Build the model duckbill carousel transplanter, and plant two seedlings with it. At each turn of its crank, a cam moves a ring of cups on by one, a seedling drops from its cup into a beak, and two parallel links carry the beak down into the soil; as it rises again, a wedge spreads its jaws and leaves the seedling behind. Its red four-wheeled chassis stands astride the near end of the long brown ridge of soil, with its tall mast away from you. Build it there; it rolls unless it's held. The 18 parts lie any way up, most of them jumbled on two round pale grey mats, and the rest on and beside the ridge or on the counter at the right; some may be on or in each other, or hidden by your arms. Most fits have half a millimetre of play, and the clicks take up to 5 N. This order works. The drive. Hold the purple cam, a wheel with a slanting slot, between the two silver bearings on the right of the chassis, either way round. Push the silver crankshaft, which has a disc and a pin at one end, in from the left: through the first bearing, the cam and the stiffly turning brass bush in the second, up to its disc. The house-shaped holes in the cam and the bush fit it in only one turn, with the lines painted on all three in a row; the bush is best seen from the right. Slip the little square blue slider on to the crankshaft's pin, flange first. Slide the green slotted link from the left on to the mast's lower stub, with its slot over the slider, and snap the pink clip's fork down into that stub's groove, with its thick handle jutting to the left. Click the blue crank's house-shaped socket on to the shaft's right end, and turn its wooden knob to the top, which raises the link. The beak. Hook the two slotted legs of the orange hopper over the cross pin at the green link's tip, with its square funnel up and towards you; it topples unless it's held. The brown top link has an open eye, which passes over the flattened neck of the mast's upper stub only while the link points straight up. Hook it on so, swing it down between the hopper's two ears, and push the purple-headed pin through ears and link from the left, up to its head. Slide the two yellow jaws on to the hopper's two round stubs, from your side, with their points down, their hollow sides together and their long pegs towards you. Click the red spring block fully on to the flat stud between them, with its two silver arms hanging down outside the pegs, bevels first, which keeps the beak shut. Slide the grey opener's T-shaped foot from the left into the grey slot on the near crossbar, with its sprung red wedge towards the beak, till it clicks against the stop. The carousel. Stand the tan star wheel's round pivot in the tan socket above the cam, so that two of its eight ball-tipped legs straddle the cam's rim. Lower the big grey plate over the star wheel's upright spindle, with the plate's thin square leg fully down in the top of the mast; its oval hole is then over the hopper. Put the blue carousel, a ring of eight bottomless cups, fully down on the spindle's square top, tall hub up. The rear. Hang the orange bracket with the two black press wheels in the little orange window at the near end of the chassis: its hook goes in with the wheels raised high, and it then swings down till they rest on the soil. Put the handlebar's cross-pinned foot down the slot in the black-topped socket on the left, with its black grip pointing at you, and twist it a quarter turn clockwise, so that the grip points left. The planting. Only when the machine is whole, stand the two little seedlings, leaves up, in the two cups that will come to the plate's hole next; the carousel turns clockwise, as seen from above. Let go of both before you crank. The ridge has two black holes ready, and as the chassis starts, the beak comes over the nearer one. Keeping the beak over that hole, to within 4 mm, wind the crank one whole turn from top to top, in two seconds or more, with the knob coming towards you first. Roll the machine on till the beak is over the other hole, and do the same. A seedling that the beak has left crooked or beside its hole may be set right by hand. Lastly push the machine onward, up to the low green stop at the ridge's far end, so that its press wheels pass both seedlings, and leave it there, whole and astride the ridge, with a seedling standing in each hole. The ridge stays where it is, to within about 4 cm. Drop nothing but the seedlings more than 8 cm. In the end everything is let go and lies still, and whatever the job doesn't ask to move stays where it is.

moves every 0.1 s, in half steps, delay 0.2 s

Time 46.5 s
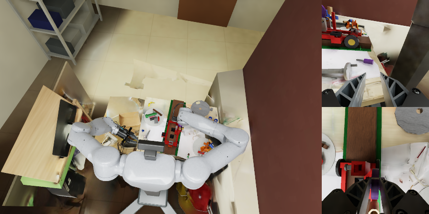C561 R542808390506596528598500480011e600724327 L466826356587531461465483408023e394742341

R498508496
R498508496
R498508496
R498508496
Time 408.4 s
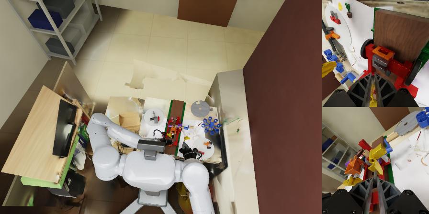C561 R545807353482539590576564488005e560747225 L524817359562568538424563512004e416744356

L501500508
L501500508
L503500507
L501500508
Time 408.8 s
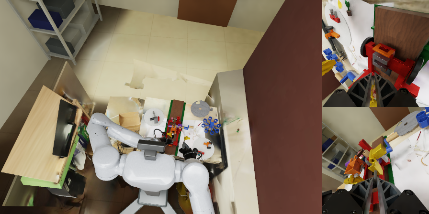C561 R545807353482539590576564488005e560747225 L525817361562568538424563512004e416744356

L502498505
hold
hold
hold
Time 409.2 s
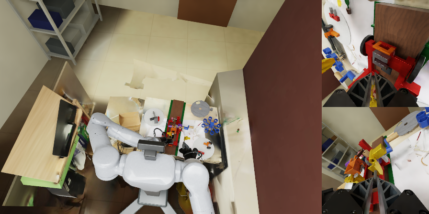C561 R545807353482539590576564488005e560747225 L525817362562568538424564512004e416744356

hold
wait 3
L502500504
L503500507
L502498505
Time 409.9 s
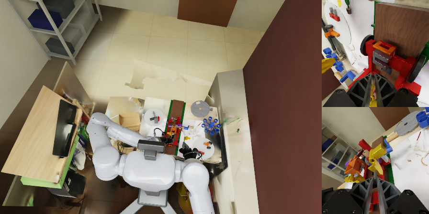C561 R545807353482539590576564488005e560747225 L525817362563568538424563512004e416744356

L502498505
L502500505
L503500507
L502500504
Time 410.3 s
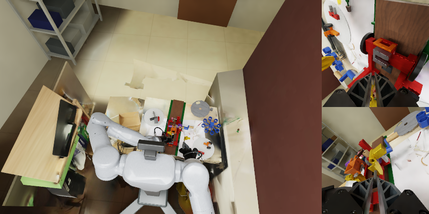C561 R545807353482539590576564488005e560747225 L525817363562568538424563512004e416743356

L502500505
L502500505
L501498508
L502498504
